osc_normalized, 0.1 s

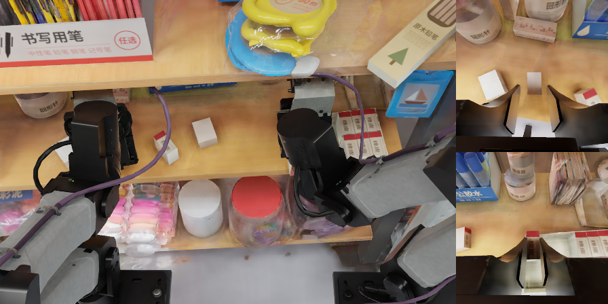R 280 -75 65, 95 8 -31, 8 -100 0, 19. L 253 244 43, 84 20 -50, 22 -98 -2, 43. Camera -249 6 853, 51 4 -86, 2 -100 -3

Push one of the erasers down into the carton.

[0.004, 0.022, 0.015, -0.007, -0.001, 0.017, 0.84, -0.004, 0.000, -0.006, 0.000, 0.000, 0.000, 0.00]
